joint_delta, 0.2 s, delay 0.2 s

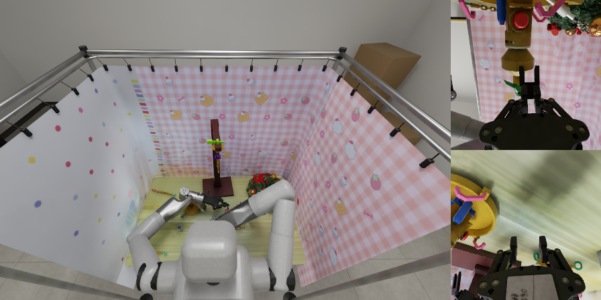R joints 116 11 -120 -126 -16 -7 59, 275 -1 102, 31 5 -95, -55 82 -13, 30. L joints -46 34 59 -79 135 -3 64, 397 -33 153, -16 -96 -21, 99 -16 -4, 8. Camera -113 -31 1173, 69 0 -72, 0 -100 1

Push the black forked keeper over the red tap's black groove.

R500500500500500500500501 L413488603532503520510492
